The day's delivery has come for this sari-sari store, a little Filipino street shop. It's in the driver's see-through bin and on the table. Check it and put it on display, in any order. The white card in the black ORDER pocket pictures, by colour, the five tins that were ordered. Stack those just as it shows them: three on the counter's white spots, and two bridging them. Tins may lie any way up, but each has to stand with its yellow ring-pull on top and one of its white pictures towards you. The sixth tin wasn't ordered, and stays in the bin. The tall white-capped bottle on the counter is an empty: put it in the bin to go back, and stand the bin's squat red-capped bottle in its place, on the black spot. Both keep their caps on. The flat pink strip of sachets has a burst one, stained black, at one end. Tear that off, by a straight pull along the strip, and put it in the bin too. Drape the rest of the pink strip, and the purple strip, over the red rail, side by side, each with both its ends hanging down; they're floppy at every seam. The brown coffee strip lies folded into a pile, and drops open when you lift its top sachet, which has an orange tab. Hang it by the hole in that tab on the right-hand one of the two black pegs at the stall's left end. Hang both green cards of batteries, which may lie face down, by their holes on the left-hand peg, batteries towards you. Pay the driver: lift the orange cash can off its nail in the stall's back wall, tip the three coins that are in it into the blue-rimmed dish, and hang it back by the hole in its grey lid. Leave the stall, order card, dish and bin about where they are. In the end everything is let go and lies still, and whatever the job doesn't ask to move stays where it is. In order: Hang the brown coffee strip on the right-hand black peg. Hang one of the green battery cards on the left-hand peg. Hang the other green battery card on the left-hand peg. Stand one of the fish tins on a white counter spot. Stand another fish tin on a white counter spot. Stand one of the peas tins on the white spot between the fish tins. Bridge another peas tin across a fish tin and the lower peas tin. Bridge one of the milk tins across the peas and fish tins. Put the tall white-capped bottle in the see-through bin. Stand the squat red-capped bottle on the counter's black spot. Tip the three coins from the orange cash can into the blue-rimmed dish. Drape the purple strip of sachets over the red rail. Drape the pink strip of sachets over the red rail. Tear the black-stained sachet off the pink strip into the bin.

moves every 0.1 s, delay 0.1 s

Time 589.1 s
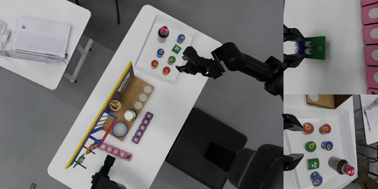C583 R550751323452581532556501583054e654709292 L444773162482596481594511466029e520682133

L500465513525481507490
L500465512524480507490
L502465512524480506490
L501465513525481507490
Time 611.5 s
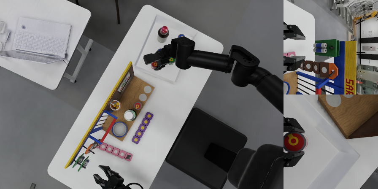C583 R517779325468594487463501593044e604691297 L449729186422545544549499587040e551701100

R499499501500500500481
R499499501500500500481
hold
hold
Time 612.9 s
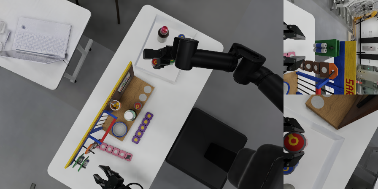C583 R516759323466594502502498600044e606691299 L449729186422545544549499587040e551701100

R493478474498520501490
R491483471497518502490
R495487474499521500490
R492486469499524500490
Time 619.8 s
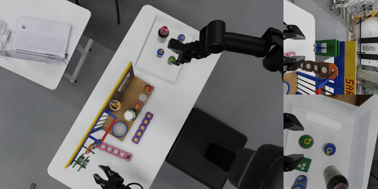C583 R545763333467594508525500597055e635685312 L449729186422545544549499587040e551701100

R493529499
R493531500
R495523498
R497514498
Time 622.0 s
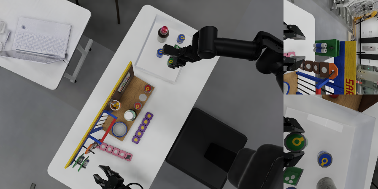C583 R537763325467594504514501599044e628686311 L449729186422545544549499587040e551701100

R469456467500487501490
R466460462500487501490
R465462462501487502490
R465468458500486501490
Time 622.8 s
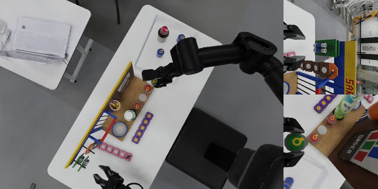C583 R512742291467594490476502597044e604676305 L449729186422545544549499587040e551701100

R467518460501487501490
R477535469501487499490
R483545479501488499490
R493545491501490499490
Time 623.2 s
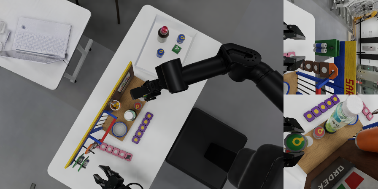C583 R500754276468594484458501591044e593676298 L449729186422545544549499587040e551701100

R498539497501492499490
R501527501501495500490
R501517500500497500490
R500507502
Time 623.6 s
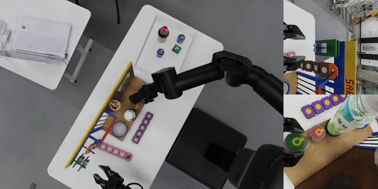C583 R500766275470594482450501586044e591679294 L449729186422545544549499587040e551701100

R500502502
hold
R499499502
R499499502
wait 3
R499502501
R499506501
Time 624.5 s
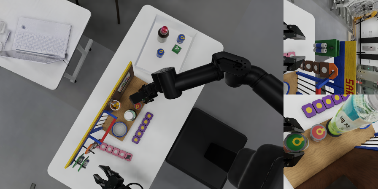C583 R500767276470594482450501586044e591680293 L449729186422545544549499587040e551701100

R500508499
R502509499
R501509499
R501509499
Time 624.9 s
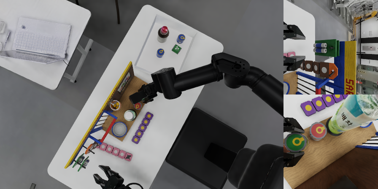C583 R499770276470594482450500586044e590681292 L449729186422545544549499587040e551701100

R501507498
R502505499
R501503499
R501502500
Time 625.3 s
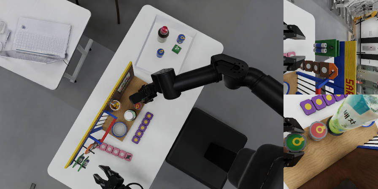C583 R500771276470594482450501586044e590682291 L449729186422545544549499587040e551701100

hold
hold
hold
R501501499500500500514
R501501500500500500507
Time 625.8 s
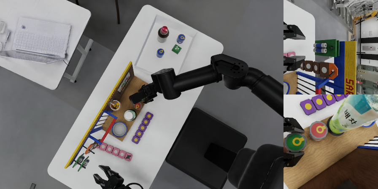C583 R500772275470594482450501586045e590682291 L449729186422545544549499587040e551701100

R500500500500500500505
hold
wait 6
R501497500
R501494501
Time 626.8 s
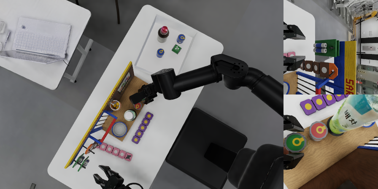C583 R500772275470594482450501586051e591682292 L449729186422545544549499587040e551701100

R502484502
R503476502
R503468505501499501500
R505464506501497500500
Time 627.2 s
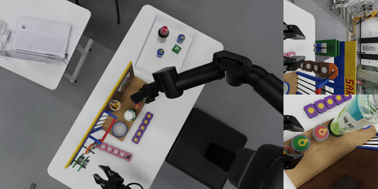C583 R502764276471594482449501586051e593678296 L449729186422545544549499587040e551701100

R513469519504485499506
R521476531507474499506
R528487540510471498500
R529493541510470498500
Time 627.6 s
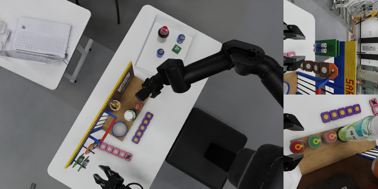C583 R510754286479596482425496566056e599669305 L449729186422545544549499587040e551701100

R529499540510470498500
R530502541510471497500
R530504539509471497500
R529505541509472498500e518499509
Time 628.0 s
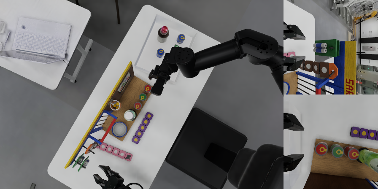C583 R522755302489599487403492524056e606663311 L449729186422545544549499587040e551701100

R529507542509472497500e515502507
R529510539508472497500
R529511538509471497500
R529509540509472497500
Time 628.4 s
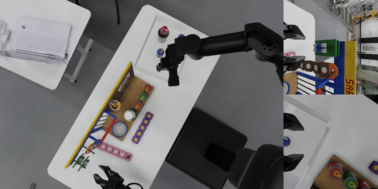C583 R534759318495600498403495478056e610662313 L449729186422545544549499587040e551701100

R527507540509472497500
R527507540509471497500
R526506537508471498500
R526505537509472498500
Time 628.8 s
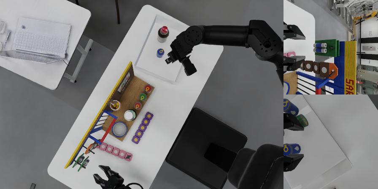C583 R545762334497600509422503438056e610661313 L449729186422545544549499587040e551701100

R522503531508477497500
R518501525506481498500
R511500517504487499500
R508499509502493499500e504501502
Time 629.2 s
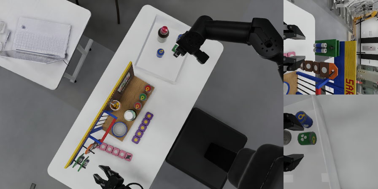C583 R553764346496598518443512419056e610659314 L449729186422545544549499587040e551701100

R503499503500496499500e503503501
R500501498
R499501498
R499500498
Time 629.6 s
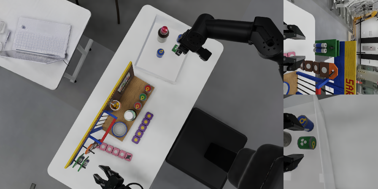C583 R554763347496598518445513417056e611659314 L449729186422545544549499587040e551701100

R499500498
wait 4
R500504500
R500507501
R501516503501501500496
R502524505
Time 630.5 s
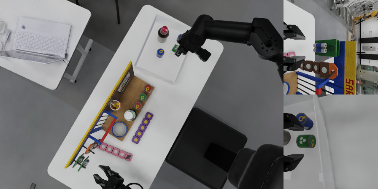C583 R553766347495598518445512417055e609662313 L449729186422545544549499587040e551701100

R504531505
R503533506
R503524505
R504515503
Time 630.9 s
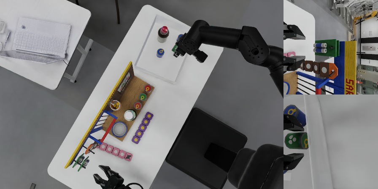C583 R553777348496598517445512417053e605668309 L449729186422545544549499587040e551701100

R502507504
R502504502
R501502502500500500471
R501501502500500500471
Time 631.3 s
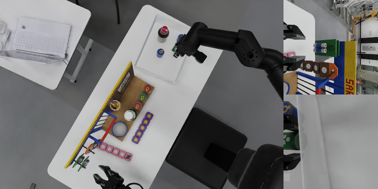C583 R553779348495598517445512417044e604670308 L449729186422545544549499587040e551701100

R502500502501500500480
R502500502501500500480
R502500502500500500480
R502500502
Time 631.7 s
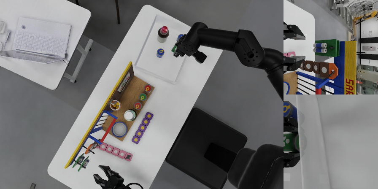C583 R553779349495598518445512417044e604670308 L449729186422545544549499587040e551701100

hold
hold
hold
R500497500
R500494500
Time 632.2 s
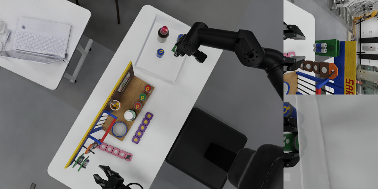C583 R554779349496598518445513417044e605669309 L449729186422545544549499587040e551701100

R496487497500505503490
R492481494500510507490
R486476488499518514490
R483474482499524518490
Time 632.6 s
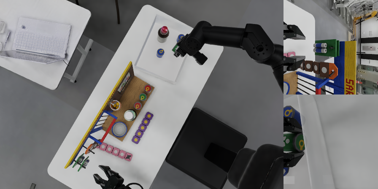C583 R552773346490597520432508427044e614666314 L449729186422545544549499587040e551701100

R482474477499526519490
R482478473498526518490
R482481472498526518490
R482482472499526518490
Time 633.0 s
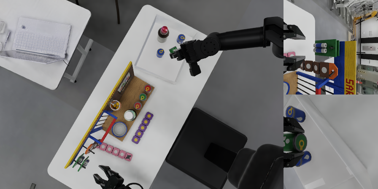C583 R544763338473592528409485460044e630666319 L449729186422545544549499587040e551701100

R482484470496524519490
R481486469493522520490
R481488471491522521490
R480488470491522521490e501525493
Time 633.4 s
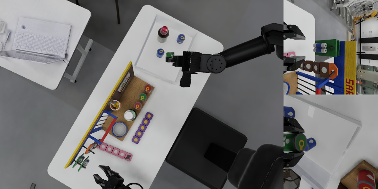C583 R536757327457584533410456496044e635671318 L449729186422545544549499587040e551701100

R480490468491521521490e495530490
R479492466491521522490
R480493467490521521490
R478493466489520521490
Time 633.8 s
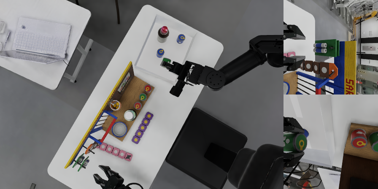C583 R527752316444573540433432529044e633684312 L449729186422545544549499587040e551701100

R479495468487518522490
R479496467484516524490
R482498470483516524490
R483500470483517523490
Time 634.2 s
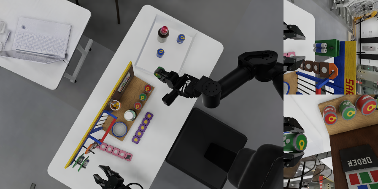C583 R517748303431558542470423556044e631702299 L449729186422545544549499587040e551701100

R483502470483517523490
R482503471483516523490
R483506472481514523490
R483507472480511523490
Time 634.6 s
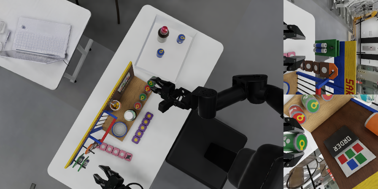C583 R509746291422542546510436576044e633719277 L449729186422545544549499587040e551701100

R484508474480510523490
R483509474480509523490
R483512474480508523490
R483514475480508523490
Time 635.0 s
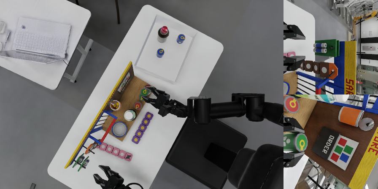C583 R500747279414526545537469588044e634725259 L449729186422545544549499587040e551701100

R487515479483507519490e486500485
R489514483486506515490e482498495
R490507490493503510490
R492504493496502507490
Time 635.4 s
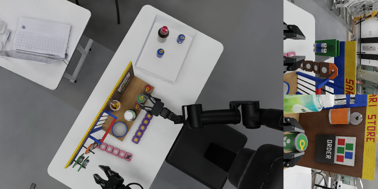C583 R496753272414515548548497588044e630725252 L449729186422545544549499587040e551701100

R496501498498501504490
Re497499508
R499498501e498499509
R498498501
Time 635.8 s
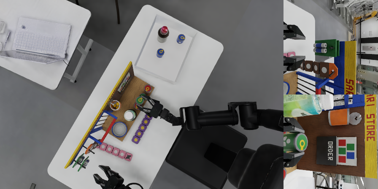C583 R495753271413514548549501587044e628725251 L449729186422545544549499587040e551701100

hold
R499498501
R499498501
hold
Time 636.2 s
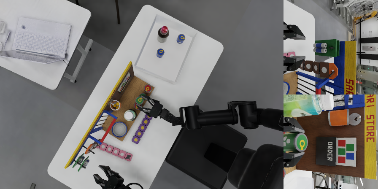C583 R495753271413513548549500587044e627725252 L449729186422545544549499587040e551701100

hold
hold
hold
R500504500
R500507500
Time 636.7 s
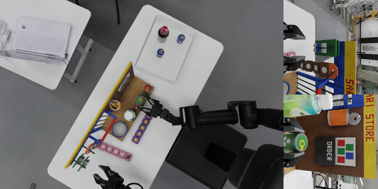C583 R495753271414513549549501587044e627725252 L449729186422545544549499587040e551701100

R500508499
R500507499e494497515
R500507499e493496519
R498506499
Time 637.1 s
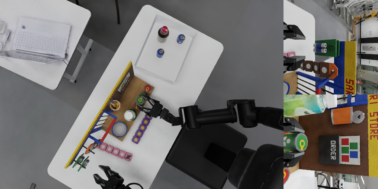C583 R495757271414513549549501587044e625724254 L449729186422545544549499587040e551701100

R499505498
R500504499
R499502499e496497510
R499501498e496497510
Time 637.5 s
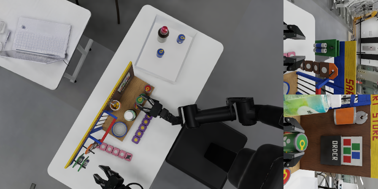C583 R495758271414514549550502587044e624724257 L449729186422545544549499587040e551701100

R499499499
hold
hold
R500500500500500499514
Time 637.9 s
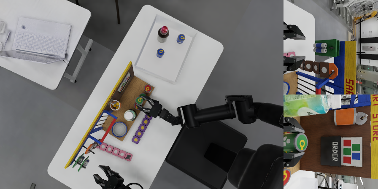C583 R495758271413513548549501587044e623723259 L449729186422545544549499587040e551701100

R500500500500500499507
hold
hold
hold
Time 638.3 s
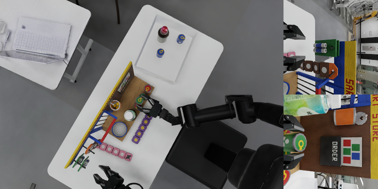C583 R495758271414514548549500587051e623723259 L449729186422545544549499587040e551701100

hold
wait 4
R503498499
R505496497
R511492493
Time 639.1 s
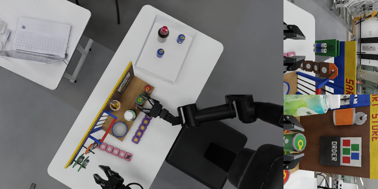C583 R496757271414514549549500587051e625723260 L449729186422545544549499587040e551701100

R516489490e515500515
R521485490e520499521
R523482489500497499500
R522490516499492492506
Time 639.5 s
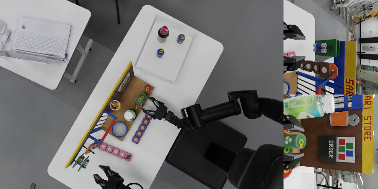C583 R503750267413514548548500587051e633721269 L449729186422545544549499587040e551701100

R521502543498487485506
R520498562499487483500
R517494561499487484500
R516491562500487485500
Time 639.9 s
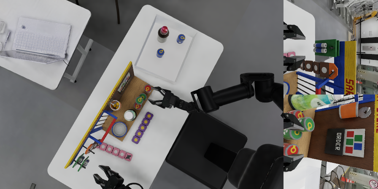C583 R512753286412539528528495596056e643712289 L449729186422545544549499587040e551701100

R517493563500487484500
R516492564500487484500
R515493565500487484500e498465530
R515495566500488484500e491469523
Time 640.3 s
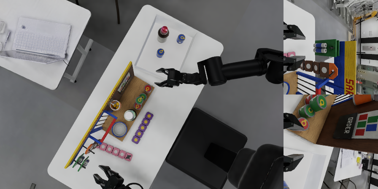C583 R520754308422562507504493600056e645696305 L449729186422545544549499587040e551701100

R515497565500488484500
R515501563500488484500
R515505561499488483500
R511508550500490486500
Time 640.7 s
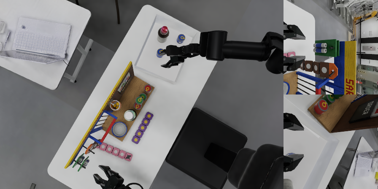C583 R528757333440580491482498598056e638687312 L449729186422545544549499587040e551701100

R507509540500492489500
R503509523499495493500
R501506516500498496500
R499503506
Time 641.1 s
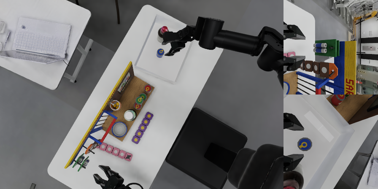C583 R530760344451586486474501596056e628683313 L449729186422545544549499587040e551701100

R498500502
R498499499
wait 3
R498503499
R497507499
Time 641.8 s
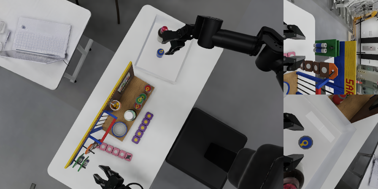C583 R530761345451586486473501596056e626683312 L449729186422545544549499587040e551701100

R495516498500500500495
R493522498500500500495
R492529496
R492533496
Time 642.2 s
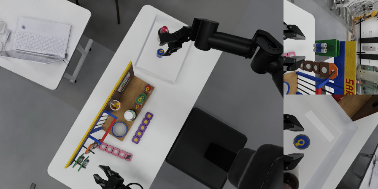C583 R526768344451586486473500596052e621686309 L449729186422545544549499587040e551701100

R495525496
R497515498
R499506501
R499502500
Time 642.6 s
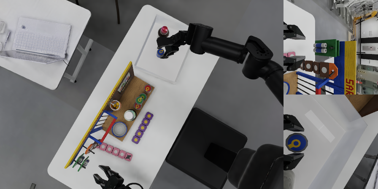C583 R525776343451586486473501596052e615689305 L449729186422545544549499587040e551701100

R499500501500500500471
R499500500500500500471
R500500500500500500481
R500500500500500500481
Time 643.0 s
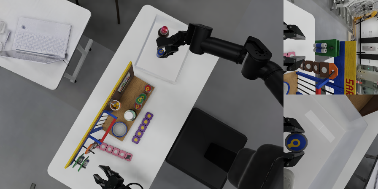C583 R525776343451586486473501596044e615689305 L449729186422545544549499587040e551701100

R500500500500500500481
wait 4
R500497500
R500494500
R499484496500499500490
R497476492
R491465480500496500490
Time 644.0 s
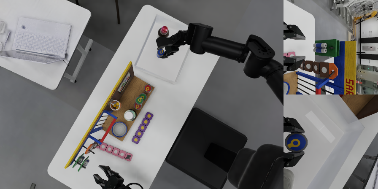C583 R524771341452587485472501596044e618687307 L449729186422545544549499587040e551701100

R487458469500494501490
R481459459500494502490
R482464456501494501490
R480470451500493501490
